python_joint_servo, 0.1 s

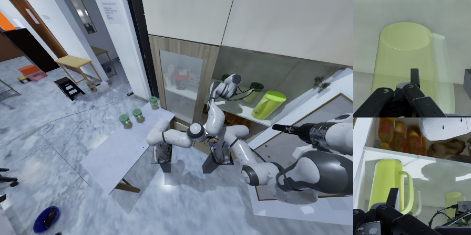R joints 9 -92 5 -92 -18 39 7, -164 -380 661, 62 -16 -76, 26 97 0, 89. L joints 64 -78 -71 -86 -65 114 -19, 462 -299 464, 71 -11 -70, 15 99 0, 52. Camera -454 136 1104, 63 2 -78, 2 -100 -1
right.servo_j([0.162, -1.598, 0.087, -1.610, -0.320, 0.681, 0.114])
right.gripper.move(0.089)
left.servo_j([1.111, -1.353, -1.233, -1.496, -1.130, 1.995, -0.336])
left.gripper.move(0.052)

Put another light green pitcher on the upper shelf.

left.servo_j([1.003, -1.372, -1.182, -1.590, -1.088, 1.948, -0.360])
